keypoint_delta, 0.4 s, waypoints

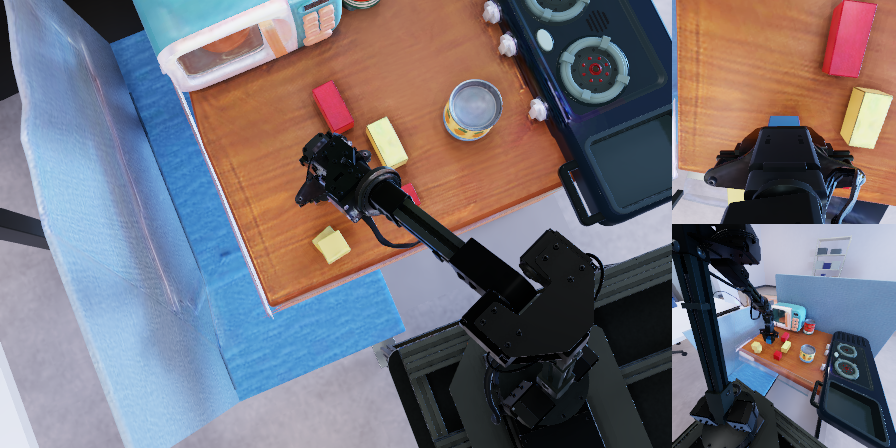R -5 907 151, 0 100 0, 83 1 56, 29. Camera 956, 0 99 11, 100 0 0

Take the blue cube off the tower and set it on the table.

R505515502510500507492499492
